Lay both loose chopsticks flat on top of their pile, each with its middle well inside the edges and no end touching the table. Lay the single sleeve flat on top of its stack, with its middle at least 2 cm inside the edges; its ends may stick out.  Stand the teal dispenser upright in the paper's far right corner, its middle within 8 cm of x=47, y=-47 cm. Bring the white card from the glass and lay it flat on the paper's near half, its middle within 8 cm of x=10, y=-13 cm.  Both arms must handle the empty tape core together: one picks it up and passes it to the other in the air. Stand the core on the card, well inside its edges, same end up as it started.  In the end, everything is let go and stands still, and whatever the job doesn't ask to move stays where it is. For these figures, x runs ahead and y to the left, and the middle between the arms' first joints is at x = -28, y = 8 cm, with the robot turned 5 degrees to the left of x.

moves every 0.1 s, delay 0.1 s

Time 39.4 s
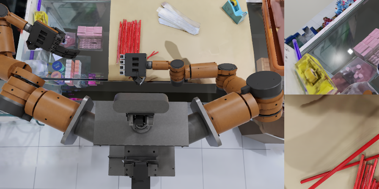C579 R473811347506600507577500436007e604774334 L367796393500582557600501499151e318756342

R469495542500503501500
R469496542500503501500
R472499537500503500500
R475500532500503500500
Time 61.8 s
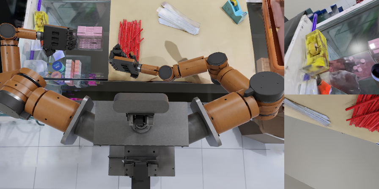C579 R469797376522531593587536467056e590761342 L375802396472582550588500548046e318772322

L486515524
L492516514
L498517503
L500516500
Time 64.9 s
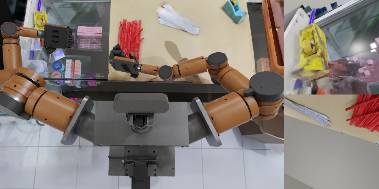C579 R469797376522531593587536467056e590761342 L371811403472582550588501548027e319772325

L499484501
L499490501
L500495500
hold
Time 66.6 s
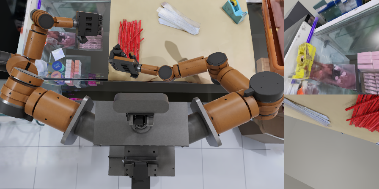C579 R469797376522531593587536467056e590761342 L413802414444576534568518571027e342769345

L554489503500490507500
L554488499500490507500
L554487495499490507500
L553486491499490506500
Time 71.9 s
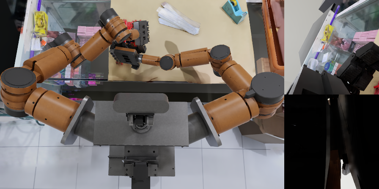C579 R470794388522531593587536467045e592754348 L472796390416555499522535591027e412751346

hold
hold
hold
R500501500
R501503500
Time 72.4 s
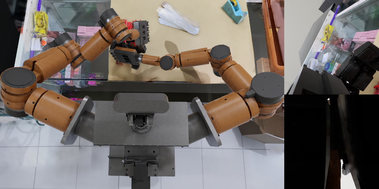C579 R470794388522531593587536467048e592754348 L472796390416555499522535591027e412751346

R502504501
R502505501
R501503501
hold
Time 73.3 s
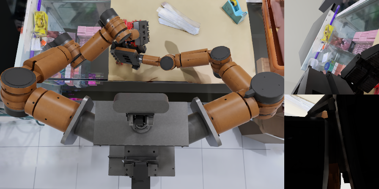C579 R471796389522531593587536468036e592756347 L472796390416555499522535591027e412751346

hold
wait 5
R500500500499500500491
R500500500499500500491
hold
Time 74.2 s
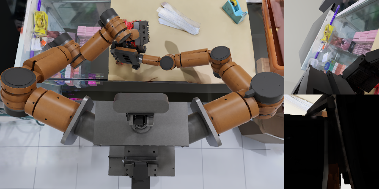C579 R471796389522532592587536467028e592755347 L472796390416555499522535591027e412751346

hold
hold
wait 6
L500500500500500500520
L500500500500500500520
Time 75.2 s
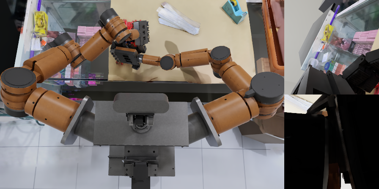C579 R471796389522532592587536467028e592755347 L472796390416555499522535591034e412751346

L500500500500500500505
hold
hold
hold
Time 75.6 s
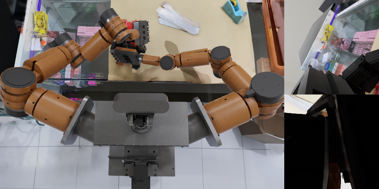C579 R471796388522532592587536467028e592755347 L472796390416555499522535591047e412750346

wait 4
R499499501 L504494501
R498498503 L507488502
R498499502 L511481502
L514476503
R504500494 L504474521
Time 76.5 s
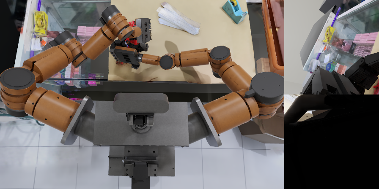C579 R470795389522532592587536467028e592755347 L476790391416555499522535591047e415746347

R509500489 L494475538
R521501481500501500500 L472485536
R531501474 L454494530
R539501493498506499500 L446505519498501497500
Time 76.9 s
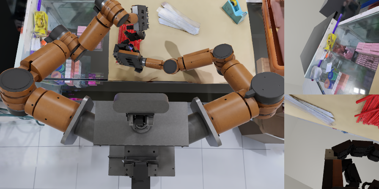C579 R477795382522531592587536466028e597754350 L468781405416555500523535591046e411740352

R545502513496512499500 L442511508496503495500
R543501522497513500500 L441517496495505493500
R541501527497513500500 L444521486493507490500
R542501527496513500500e519492508 L444521483492507490500
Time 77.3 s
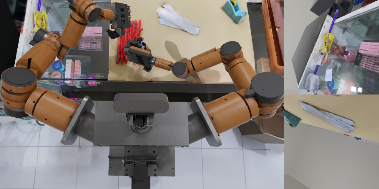C579 R496795387538535585580534450028e606753353 L444786406423563502533539586046e387754358

R543501527496513501500e519491508 L442520482492507490500e439530488
R544500526497513500500 L443517482492507490500e440525483
R545501524497514500500 L443515480491506490500
R545502521496514500500 L442512479492507491500
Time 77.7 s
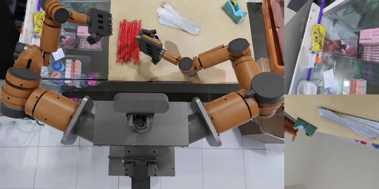C579 R516796398555540573567531433028e615750355 L420793398434575502550542575046e360766354

R546502520496513500500 L442510479492507491500
R547502519497513500500 L442508479492506491500
R547502517497514500500 L443507478492506491500
R547502515496514501500 L443505478492506491500
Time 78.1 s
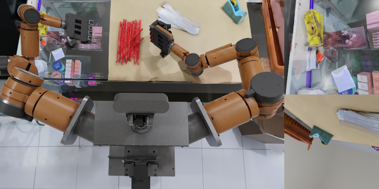C579 R537797407569544558551527418028e624750355 L394796390446584499565542563046e338770344

R548502514496514500500 L444502478492505491500
R549502513496514500500 L444500479493506491500
R549502511496514501500 L443499479493506491500
R548502509497513500500e520503493 L448499481493505492500
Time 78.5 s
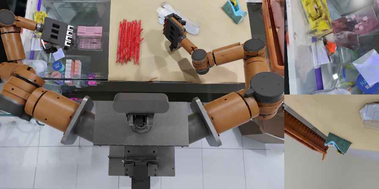C579 R559798412579548538531522408028e633749354 L369797381458591495577538551046e325769337

R545502507497512500500e519503493 L454498483494505493500e471480492
R531502505497509500500 L469498488495503495500e474480492
R518501504499505500500 L480500492496501498500
R508500502 L491500496
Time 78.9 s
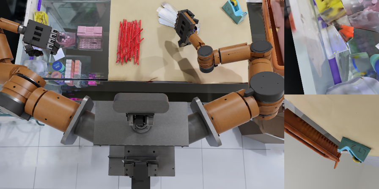C579 R574799414584549524517517403028e640749352 L353796375466594490583534543046e316763334

R502500500
hold
hold
hold
L494503500500499500524
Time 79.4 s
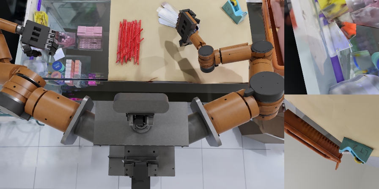C579 R576799414584549522516518403028e641749351 L350796375467594489584534542046e315762334

L488507499500499500524
L475514497500497500506
L463519497500495500500e480486486
L463520496499495501500e480483488
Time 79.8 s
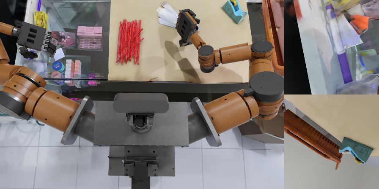C579 R576799414584549522516518403028e641749351 L342801375468594489583533546071e312761332

L464521494498495502500
L484517497
L502514498
L509509500e497499495
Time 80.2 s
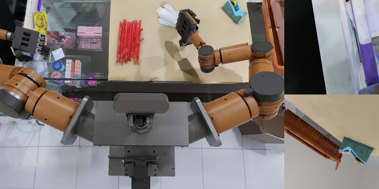C579 R576799414584549522516518403028e641749351 L331808373467594486579535550071e308757329

L512504501e496497495
L500500500
L500500500
L503502504
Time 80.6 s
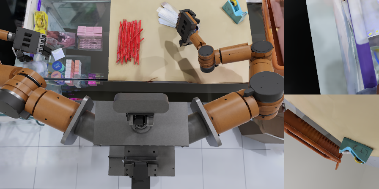C579 R576799414584549522516518403028e641749351 L333810374468594486579535550070e306756328

L498499501
hold
hold
hold
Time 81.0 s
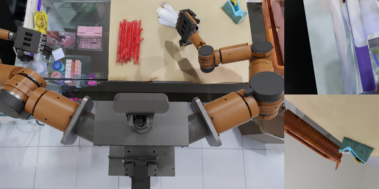C579 R576799414584549522516518403028e641749351 L333810374468594486579535550070e307755329

L499498500500501502500
L499496500500503505500
L500496500500506508500
L500496500499508510500
L505499501500505506500e496490503
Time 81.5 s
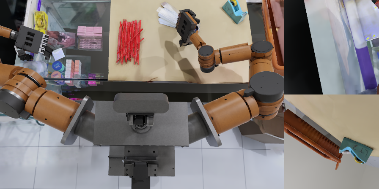C579 R576799414584549522516518403028e641749351 L333808374458590488579543544070e306753329

L511503502e497496498
L514504500
L517502501
L519500502
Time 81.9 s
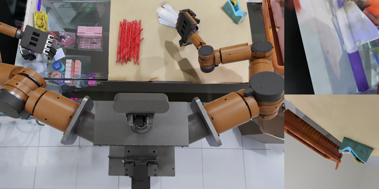C579 R576799414584549522516518403028e641749351 L337809375455589490579545542070e305752330

L520500502
L520500502
L520500502
L517500502
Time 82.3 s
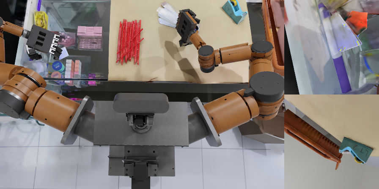C579 R576799414584549522516518403028e641749351 L346809375455589490579545542069e306754330

L515500502
L508500501
hold
hold
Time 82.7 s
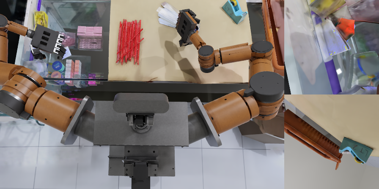C579 R576799414584549522516518403028e641749351 L352809376455589490579545542069e308755331

hold
L498493501
L497486503
L493488513501510502500
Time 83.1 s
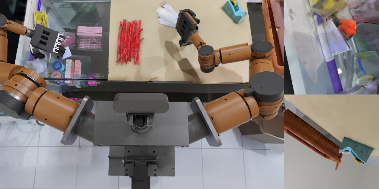C579 R576799414584549522516518403028e641749351 L352807376455589490579545542071e308753333

L489492522503520504500
L488493527504524505500
L488495529505526505500
L493497526504522504500
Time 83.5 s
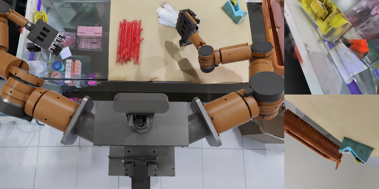C579 R576799414584549522516518403028e641749351 L346805385449585510585549518070e316744346

L496500521503518503500
L503504509502509502500
L508508498
L508508492e491498492
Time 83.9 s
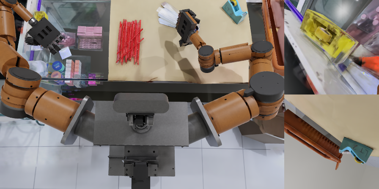C579 R576799414584549522516518403028e641749351 L345806391449583524585552502070e325740355

L511504489500498500500e486496490
L511502487500495500500
L513502485500493500500
L513501484500493500500
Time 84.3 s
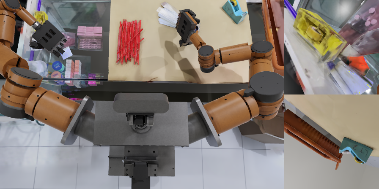C579 R576799414584549522516518403028e641749351 L351808386448583521585552507070e319740350

L513501483499493500500
L514501484499493500500
L514501485500493500500
L514501484500492500500e483482487
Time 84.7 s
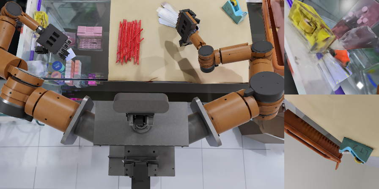C579 R576799414584549522516518403028e641749351 L357808381446583515584551516069e312739345

L514501484500493500500
L513501484499493501500
L514501485499492501500
L515501485500493501500
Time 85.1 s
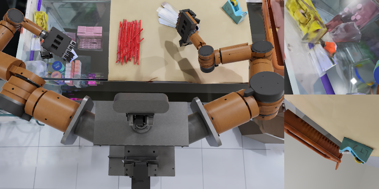C579 R576799414584549522516518403028e641749351 L365808374445583508581551528070e305729340

L514502485499493501500
L511502486499494501500
L510500489500495500500
L505499494
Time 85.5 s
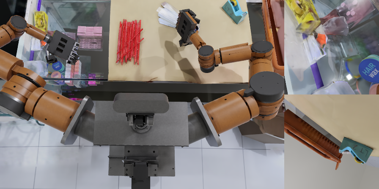C579 R576799414584549522516518403028e641749351 L371808368444583502578551536069e304714340

Le499505498
Le499507498
L502499502
hold
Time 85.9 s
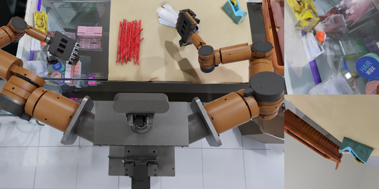C579 R576799414584549522516518403028e641749351 L372808367444583501577551537070e304713340

hold
hold
hold
L498493501
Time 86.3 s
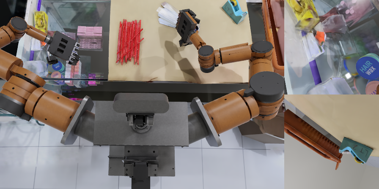C579 R576799414584549522516518403028e641749351 L372808367444583501577551537070e304714340

L497486502
L485490513498510499500
L474496524496520497500
L472503533496522494500
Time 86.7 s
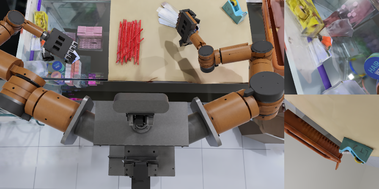C579 R576799414584549522516518403028e641749351 L366804370445583505581552526070e307721342

L473503538495525492500e562546545
L484503528495521494500
L492504519496515496500
L501506507498506498500
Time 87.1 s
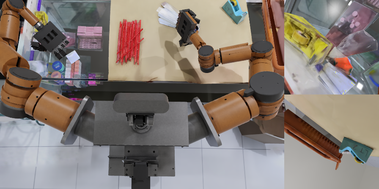C579 R576799414584549522516518403028e641749351 L354807383455588517588546494070e325742354

L510505498
L510506494
L511504492e492498494
L513503489500498500500e486496491
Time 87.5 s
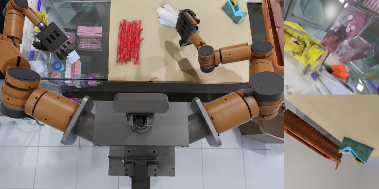C579 R576799414584549522516518403028e641749351 L358809382456588516589545492069e329743356

L514501487500496500500
L514501486500495500500
L515500485500495500500
L515501485500495500500
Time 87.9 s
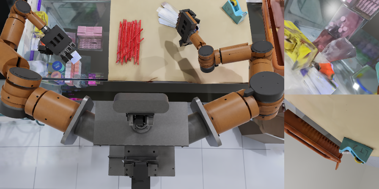C579 R576799414584549522516518403028e641749351 L364809378455588514589545497069e323742352

L514501485500495500500
L514501484500495500500
L514501484500495500500
L513501484499495500500
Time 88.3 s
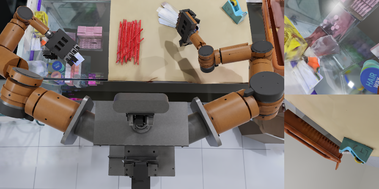C579 R576799414584549522516518403028e641749351 L372809370455589510589545506069e315740346

L513501484499495500500
L512500487500496500500
L509500489500497501500
L504501494
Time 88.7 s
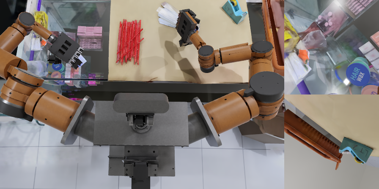C579 R576799414584549522516518403028e641749351 L377809365454589506589545512069e311738343

L500501498
hold
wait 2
L498493501
L496487502
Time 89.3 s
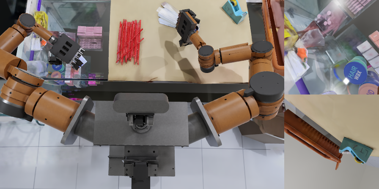C579 R576799414584549522516518403028e641749351 L378809363454588506588545513070e311737343

L483492516499507496500
L470498529497514492500
L474502531496513492500
L478504529497512493500
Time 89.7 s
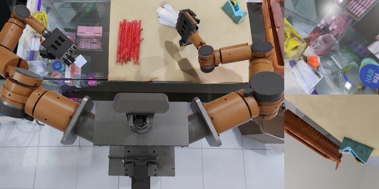C579 R576799414584549522516518403028e641749351 L368807371461592509592539498070e318741348

L493507515498507496500
L508509501
L510507495
L511504493
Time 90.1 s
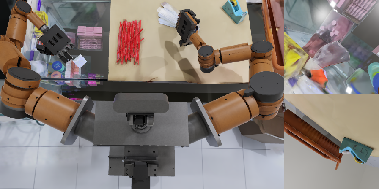C579 R576799414584549522516518403028e641749351 L366810376466594510593535490070e329745355

L512503493e494497496
L514502492e493496496
L516500490
L518500489
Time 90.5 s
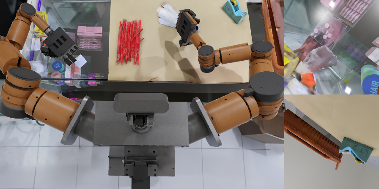C579 R576799414584549522516518403028e641749351 L372811373466594510593535490069e327745353

L518501489
L517501490
L518500490
L518500489
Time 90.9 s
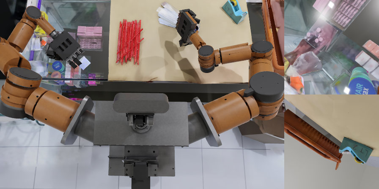C579 R576799414584549522516518403028e641749351 L380811368466594510593535490069e325747351

L518501489
L518501489
L518500489
L518500490
